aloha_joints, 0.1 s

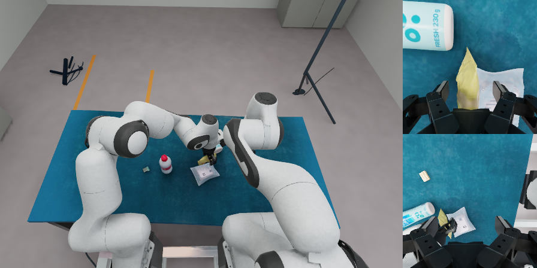R joints 1 -41 0 -154 1 113 44, 330 -244 319, 0 1 -100, -100 -2 0, 85. L joints 4 35 -41 -123 32 143 -41, 427 -104 53, -7 -3 -100, -89 -45 8, 65. Camera -146 -26 1154, 56 -3 -83, -2 -100 3
[0.071, 0.603, -0.721, -2.144, 0.551, 2.503, -0.715, 0.76, 0.015, -0.718, -0.006, -2.685, 0.011, 1.971, 0.767, 1.00]

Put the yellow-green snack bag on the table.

[0.074, 0.590, -0.724, -2.151, 0.550, 2.501, -0.715, 0.76, 0.015, -0.718, -0.006, -2.685, 0.011, 1.971, 0.767, 1.00]
